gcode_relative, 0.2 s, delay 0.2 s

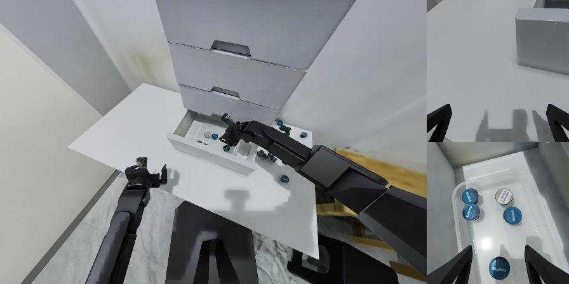R 549 -45 158, 38 54 -75, 82 -57 0, 54. L 393 275 141, 84 9 -54, 1 -99 -15, 99. Base. Camera 214 24 655, 51 -3 -86, 0 -100 3

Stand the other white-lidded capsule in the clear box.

T1 G91 G1 X-22.5 Y-52.1 Z3.7 A-3.9 B2.7 C0.5 S55.3
